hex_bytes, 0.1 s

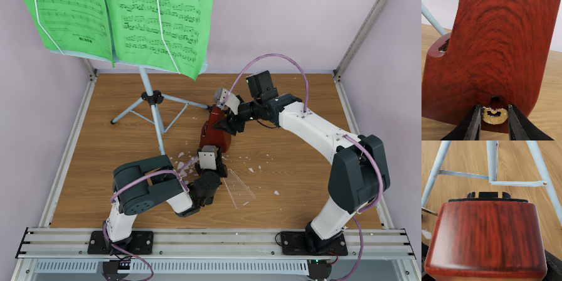R 22 654 462, -80 58 17, 23 2 97, 60. L 18 766 404, 21 12 97, 95 -26 -17, 22. Camera 847, 0 86 50, 100 0 0

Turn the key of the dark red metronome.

8008008007FF80080B72A7FF7FB803809801A8CD0B
